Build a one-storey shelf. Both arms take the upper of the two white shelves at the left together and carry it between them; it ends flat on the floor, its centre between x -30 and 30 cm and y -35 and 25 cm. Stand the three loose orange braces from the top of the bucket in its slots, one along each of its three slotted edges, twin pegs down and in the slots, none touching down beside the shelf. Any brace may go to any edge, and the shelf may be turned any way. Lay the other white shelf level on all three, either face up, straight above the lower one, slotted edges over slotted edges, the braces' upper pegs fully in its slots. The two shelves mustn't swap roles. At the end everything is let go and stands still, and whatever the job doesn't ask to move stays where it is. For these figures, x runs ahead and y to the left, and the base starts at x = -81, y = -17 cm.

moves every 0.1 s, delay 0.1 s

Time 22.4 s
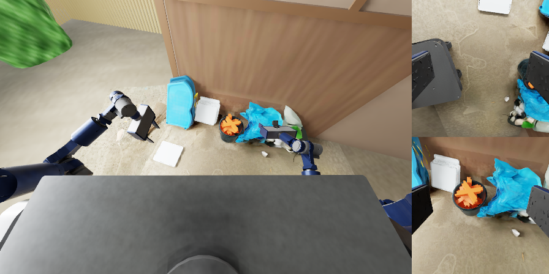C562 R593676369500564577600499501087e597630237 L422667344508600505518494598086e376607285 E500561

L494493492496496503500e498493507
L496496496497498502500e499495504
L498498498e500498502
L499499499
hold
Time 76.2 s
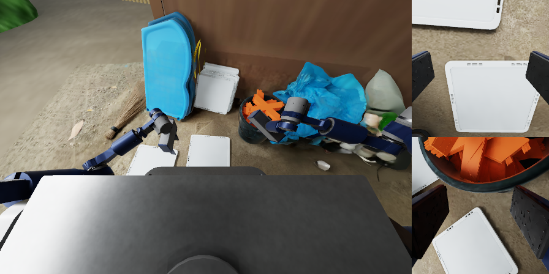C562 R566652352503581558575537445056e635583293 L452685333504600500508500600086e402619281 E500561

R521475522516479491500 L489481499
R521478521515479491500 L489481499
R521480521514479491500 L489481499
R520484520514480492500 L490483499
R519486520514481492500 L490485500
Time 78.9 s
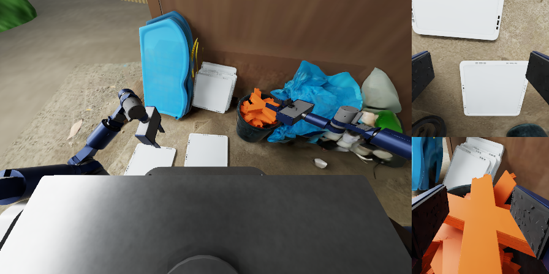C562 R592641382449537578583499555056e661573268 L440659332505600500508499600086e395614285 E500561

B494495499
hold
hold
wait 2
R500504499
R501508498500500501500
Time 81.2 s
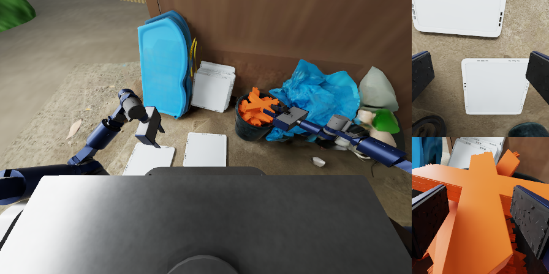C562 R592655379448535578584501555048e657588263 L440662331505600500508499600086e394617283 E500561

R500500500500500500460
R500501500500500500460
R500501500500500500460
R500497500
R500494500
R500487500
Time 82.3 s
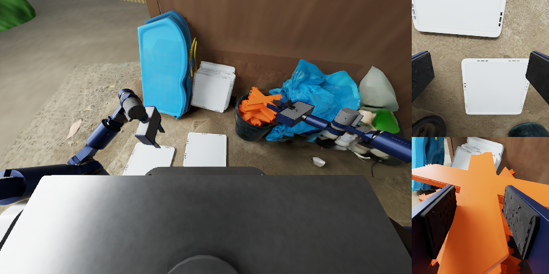C562 R592644379448535578583501555041e660579264 L440662331505600500508499600086e394617283 E500561

R501494501
hold
hold
hold
R499491499
R498482499
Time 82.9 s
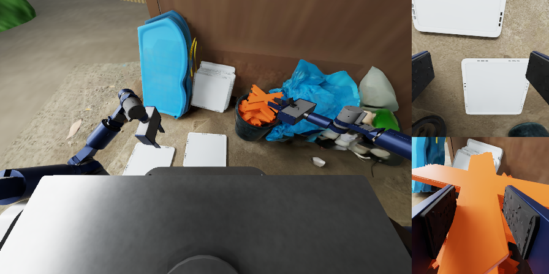C562 R592641379448535578583500555041e661576264 L440662331505600500508499600086e394617283 E500561

R480490493499496497490
R462501487497492495490
R452508483497489495490
R450513480498488494490
R451516477499488492490
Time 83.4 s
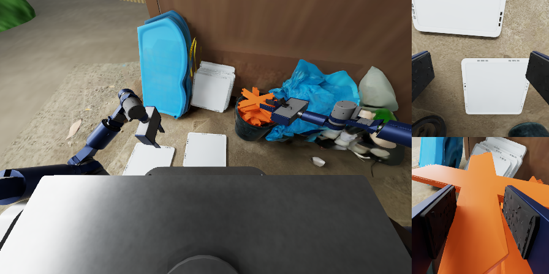C562 R578639374443541571578499563041e660566272 L440662331505600500508499600086e394617283 E500561

R452517476499487492490
R453518474500485491490
R453519472501484490490
R455520471502483489490
R457521469504481487490
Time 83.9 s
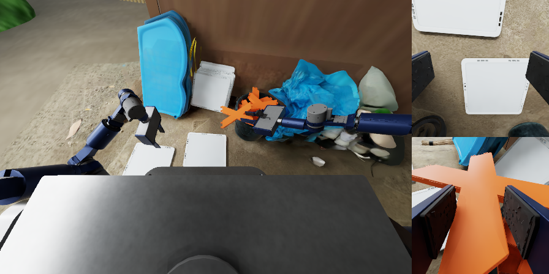C562 R553650359434552554557488581041e649560288 L440662331505600500508499600086e394617283 E500561

R462521470506479486490
R466521472507478485490
R472520477509479485490
R477518482510479486490
R484516489511479486490
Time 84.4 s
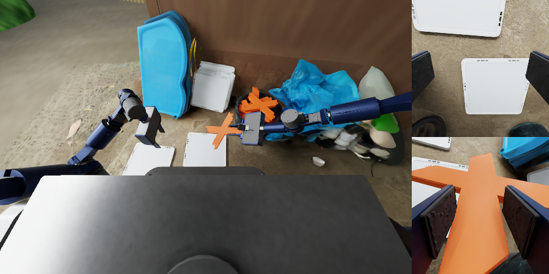C562 R533662343433567533513466593041e625551305 L440662331505600500508499600086e394617283 E500561

R488515494512479486490
R490514500513480486490
R492513505514480486490
R493511512515480487490
R493509516515480487490
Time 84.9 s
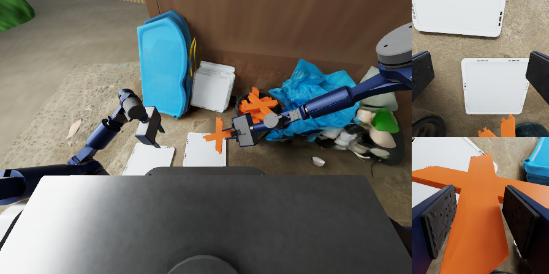C562 R528669342441576526471449581041e605545311 L440662331505600500508499600086e394617283 E500561

R493508521516481487490
R492507525517481488490
R491507528517482488490
R489506531517482488490
R485509533517482489490
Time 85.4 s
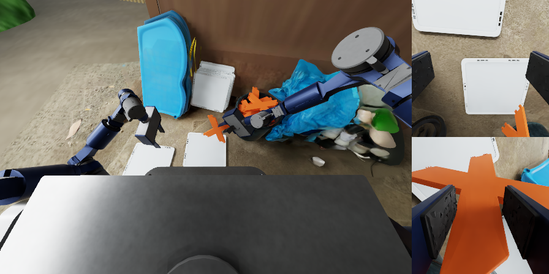C562 R524673358450581532430441541041e583545312 L440662331505600500508499600086e394617283 E500561

R484513535518482489490
R487524523513488492490
R491533512507494496490
R496528504502497499490
R499519499
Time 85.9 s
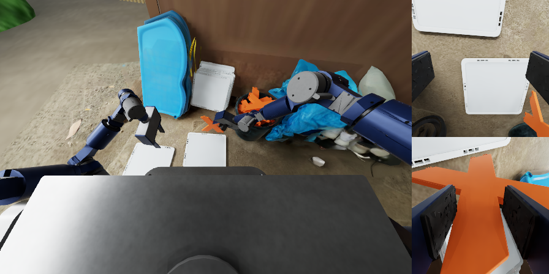C562 R519683370454579540416446511041e570557310 L440662331505600500508499600086e394617283 E500561

R500509499
R499502499
R500500500
hold
R499502501
R499504501
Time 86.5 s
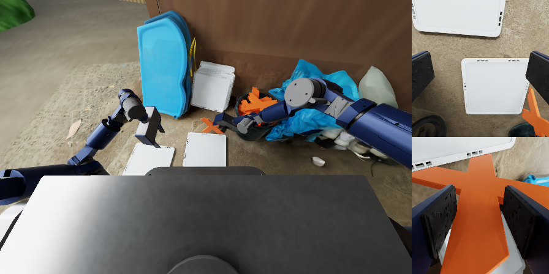C562 R519688370454579539416446510041e571562310 L440662331505600500508499600086e394617283 E500561

R499505500
R499505500501500501490
R499504500
R499504499
R500504500
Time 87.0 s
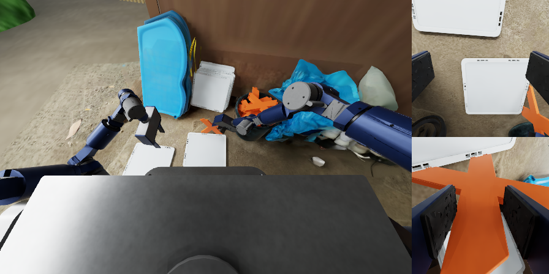C562 R517690370453579540417445509041e571565310 L440662331505600500508499600086e394617283 E500561

R500504500
R499503500
R500503500
R500502500
hold
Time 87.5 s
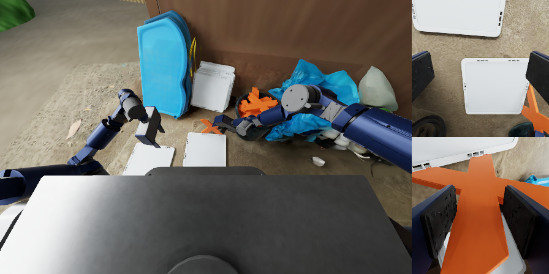C562 R518691371453578540417445509041e571566309 L440662331505600500508499600086e394617283 E500561

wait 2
R500502499
R500503498
R501503499
R501503500
R500504500
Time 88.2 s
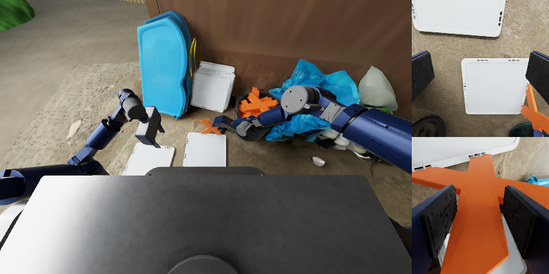C562 R518692370453578540417445509041e571567309 L440662331505600500508499600086e394617283 E500561

R500504500
R500502500
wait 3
R500501500
R500503500
R500503500
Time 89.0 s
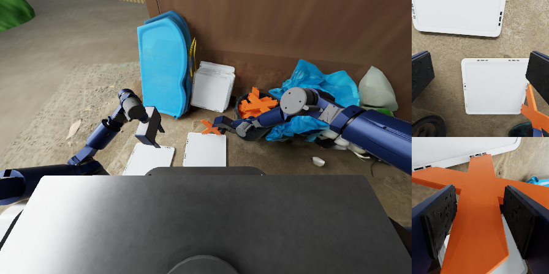C562 R518693370453578540417445509041e571568309 L440662331505600500508499600086e394617283 E500561

R500502500
R500502500
R500503499
R500503500
R500503500
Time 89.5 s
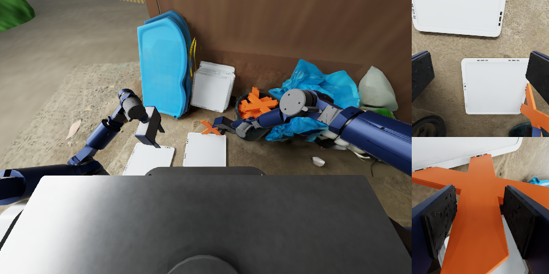C562 R518694370453578540417445509041e572570309 L440662331505600500508499600086e394617283 E500561

R500503500
R500503500
R500502500
hold
hold
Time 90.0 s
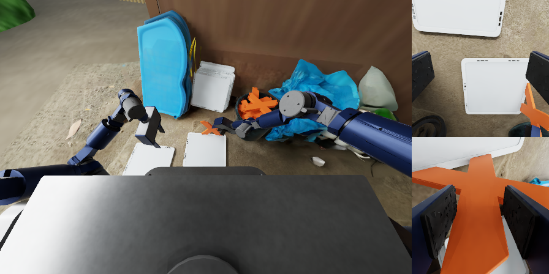C562 R518695370453578540417445509041e572571309 L440662331505600500508499600086e394617283 E500561

hold
R501502501
R501503502
R501503501
R501503501
R500502501
hold
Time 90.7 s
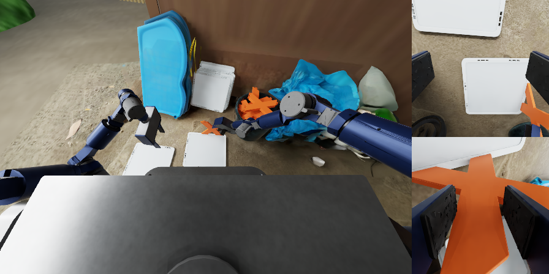C562 R518696371453578540417445509041e573573309 L440662331505600500508499600086e394617283 E500561

hold
hold
R500501500500499500515
R500501500500499500515
R501501500500500500509
hold
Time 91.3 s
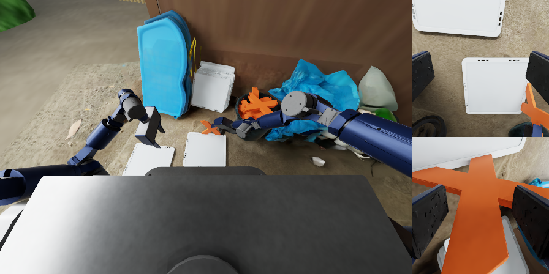C562 R518697371453578540417445508057e574573309 L440662331505600500508499600086e394617283 E500561

hold
hold
R502495495
R503491489
R505485484
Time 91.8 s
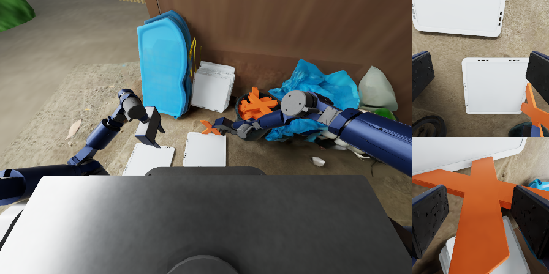C562 R519696369453578540417445509056e573570309 L440662331505600500508499600086e394617283 E500561

R506481480
R506482483
R505485486
R502492493
hold
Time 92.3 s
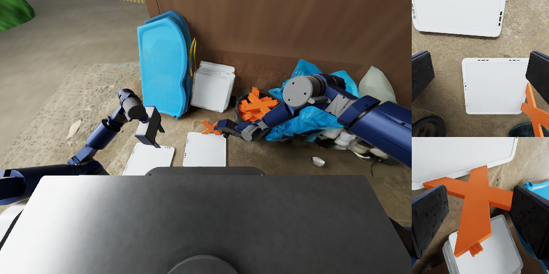C562 R522687360452578540417445509056e568557310 L440662331505600500508499600086e394617283 E500561

hold
hold
R500490500
R500480500
R506465495497504501500
R511453488493508503500
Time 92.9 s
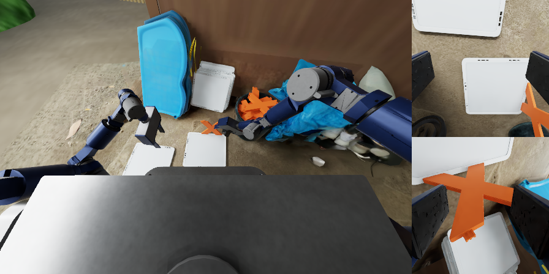C562 R522681360453579540417445510056e569551310 L440662331505600500508499600086e394617283 E500561

R518463478488513505500
R524477469483518506500
R522487466482520507500
R518492466482520508500
R514495467482520509500
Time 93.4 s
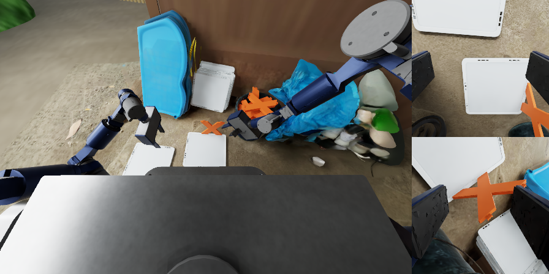C562 R532666345455583531432445549056e579531309 L440662331505600500508499600086e394617283 E500561

R510496469483521509500
R507496473483521510500
R505496477484520511500
R504495483485520512500
R502494487485521512500
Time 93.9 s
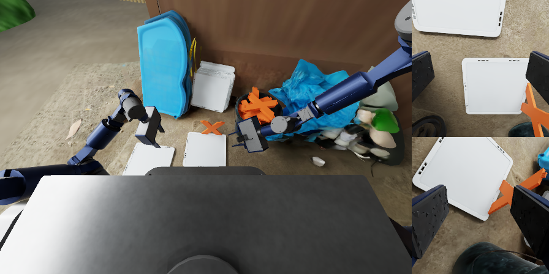C562 R536664330449583523469457585056e598531309 L440662331505600500508499600086e394617283 E500561

R503492496486522513500
R504490503488522514500
R508489512489522514500
R511487518490522515500
R518485528493523515500
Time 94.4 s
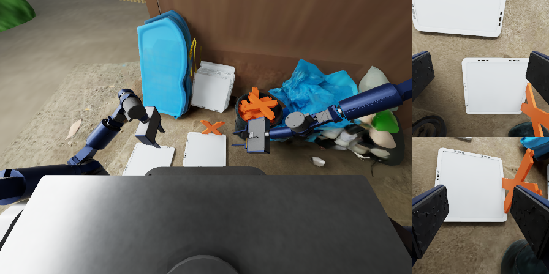C562 R538658330438573528516478596056e622539304 L440662331505600500508499600086e394617283 E500561

R525485535494523515500
R532485540496521515500
R537484542499520514500
R542485540501519511500
R544487538502517510500
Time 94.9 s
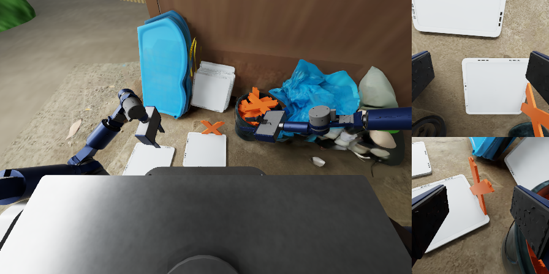C562 R551650348434559546554494584056e646551290 L440662331505600500508499600086e394617283 E500561

R545487536503514509500
R547488533503513508500
R547488530504513507500
R546490527505511506500
R543493522505509505500
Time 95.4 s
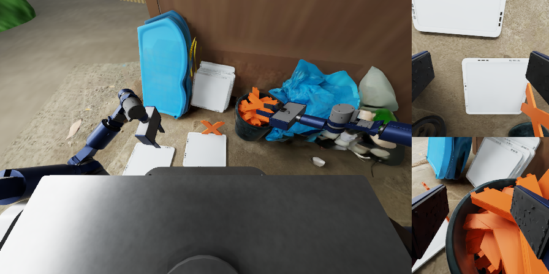C562 R575642367441545567575501566056e660563273 L440662331505600500508499600086e394617283 E500561

R540496519505509504500
R530505513504506502500
R521515507502504501500
R510517503
R502516500
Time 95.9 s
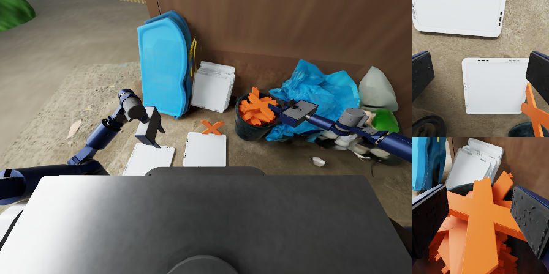C562 R593642377449535578583499555056e662577261 L440662331505600500508499600086e394617283 E500561

R499509499
R500503499
hold
hold
hold
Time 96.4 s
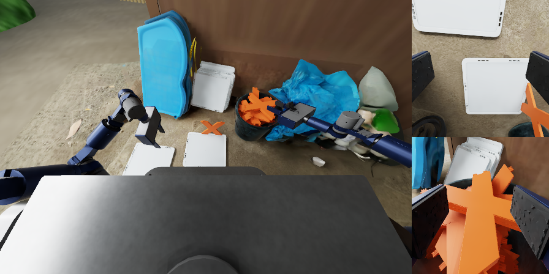C562 R593645376448535578583500555056e661581261 L440662331505600500508499600086e394617283 E500561

R499504502
R497507504
R496515505
R496521506
R497520503
R498518501
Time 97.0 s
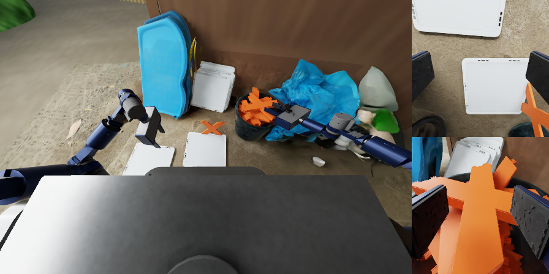C562 R592652379448535578584500555056e658586262 L440662331505600500508499600086e394617283 E500561

R499513501
R499508500
R500504500
hold
hold
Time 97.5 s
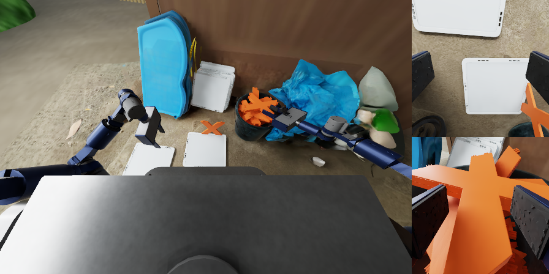C562 R592657379448535578583500555056e656591262 L440662331505600500508499600086e394617283 E500561

hold
R500501500
R500502500
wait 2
R500500500500499501460
R500500500500500501460
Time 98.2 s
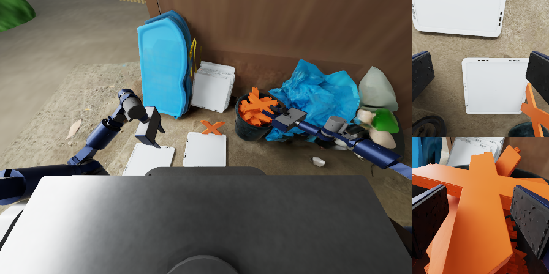C562 R592657379448535578583500555049e656591262 L440662331505600500508499600086e394617283 E500561

R500501500500500500460
R500501500500500500460
R499500500500500500460
R500497500
R500494500
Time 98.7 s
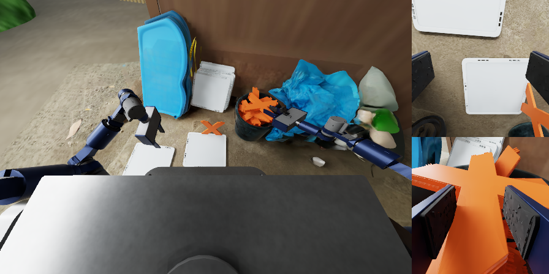C562 R592657379448535578583500555041e655591262 L440662331505600500508499600086e394617283 E500561

R500487500
R500481500
R501478500
R501476501
R501481501
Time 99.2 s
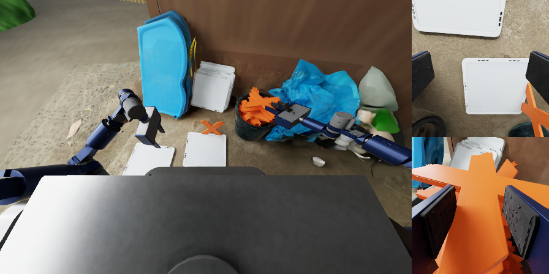C562 R591648379448535578583500555041e659584263 L440662331505600500508499600086e394617283 E500561

R501487501
R500494500
hold
hold
hold
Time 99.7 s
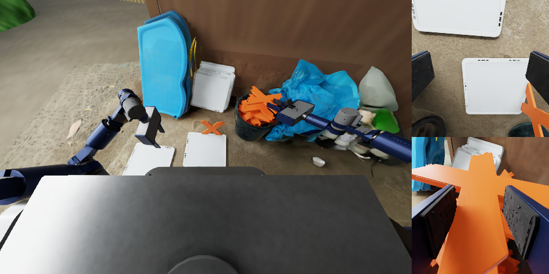C562 R592644379448535578583500555041e660579264 L440662331505600500508499600086e394617283 E500561

hold
B496502506
B494505512
B491508517
B490510519
B489511520
B489511520
B489512521
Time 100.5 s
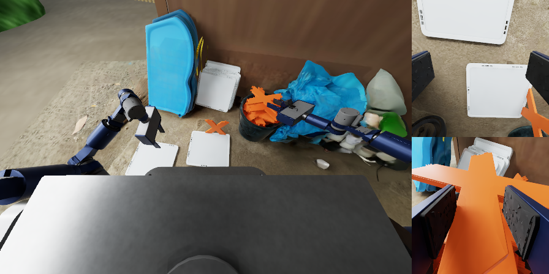C562 R589641378448535578583500555041e658576262 L437659330505600500508499600086e392614282 E500561

B490512521
B490512521
B490511521
B489511520
B489511520
